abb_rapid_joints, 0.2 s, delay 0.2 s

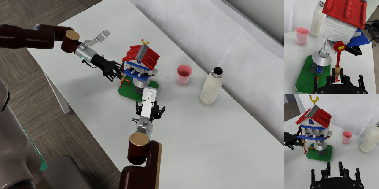R joints 67 69 -73 -117 82 25 -6, 493 -125 225, 66 58 -48, 66 -75 0, 22. L joints -55 55 75 -84 -79 10 -34, 505 95 133, 38 -88 -29, -80 -47 37, 12. Camera 154 -519 1218, 30 39 -87, 80 -60 0
T_ROB_R: MoveAbsJ [66.8,69.0,-73.4,-116.7,82.3,25.4,-6.0], vmax, fine, tool0;
T_ROB_R: g_MoveTo 21.9;
T_ROB_L: MoveAbsJ [-55.5,54.9,75.0,-83.7,-79.1,9.9,-34.2], vmax, fine, tool0;
T_ROB_L: g_MoveTo 12.4;

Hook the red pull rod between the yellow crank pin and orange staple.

T_ROB_R: g_MoveTo 23.1;
T_ROB_L: MoveAbsJ [-55.0,54.2,75.8,-82.4,-73.9,5.6,-33.4], vmax, fine, tool0;
T_ROB_L: g_MoveTo 0.0;
